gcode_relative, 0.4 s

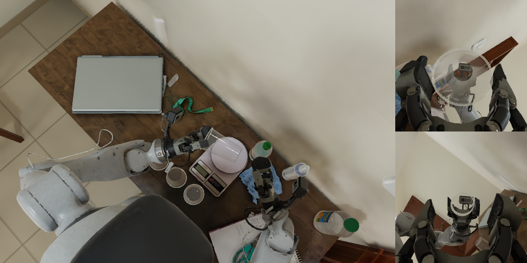R 430 -42 302, 35 83 43, 60 16 -79, 84. L 389 114 302, 77 -52 37, -51 -14 85, 87. Camera 212 -5 1251, 17 17 -97, 70 -71 0

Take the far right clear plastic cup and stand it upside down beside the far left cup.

T1 G91 G1 X-9.0 Y36.0 Z1.0 A0.0 B0.0 C0.0 S84.0
T2 G91 G1 X0.0 Y0.0 Z0.0 A0.0 B0.0 C0.0 S68.4
